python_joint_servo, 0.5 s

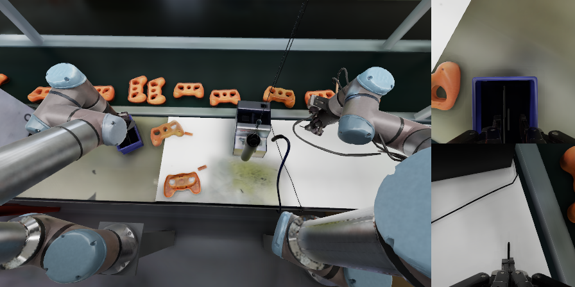R joints 68 -86 129 -136 -81 86, 459 -352 66, 9 12 -99, 95 -29 5, 2. L joints 78 -91 131 -130 -90 -39, 412 402 77, 0 0 -100, -47 88 0, 26. Camera 78 -3 757, 40 3 -92, 4 -100 -2
right.servo_j([1.187, -1.495, 2.257, -2.374, -1.419, 1.494])
right.gripper.move(0.002)
left.servo_j([1.366, -1.582, 2.281, -2.262, -1.573, -0.684])
left.gripper.move(0.026)

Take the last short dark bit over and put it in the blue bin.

right.servo_j([1.091, -1.638, 2.251, -2.300, -1.121, 0.864])
right.gripper.move(0.000)
